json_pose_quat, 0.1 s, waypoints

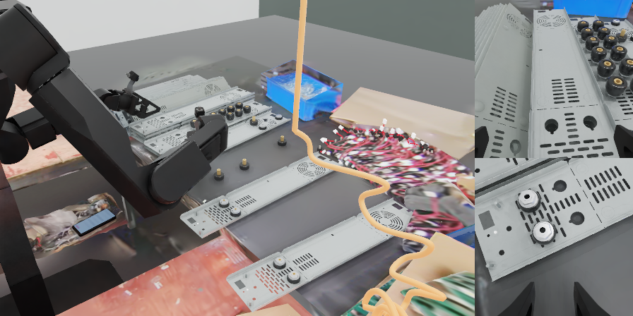R 437 -99 67, 15 57 -81, 95 -31 -4, 31. L 437 238 112, 93 3 -38, 4 -100 1, 99. Camera -131 -1038 687, 52 69 -50, 80 -60 -1
{"right": {"position": [0.437, -0.099, 0.067], "rotation": [0.197, -0.773, -0.554, -0.239], "gripper": 0.031}, "left": {"position": [0.437, 0.238, 0.112], "rotation": [0.008, -0.829, -0.017, -0.559], "gripper": 0.099}}

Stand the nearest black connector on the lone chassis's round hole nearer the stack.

{"right": {"position": [0.437, -0.138, 0.082], "rotation": [0.171, -0.800, -0.516, -0.256], "gripper": 0.032}, "left": {"position": [0.436, 0.238, 0.110]}}
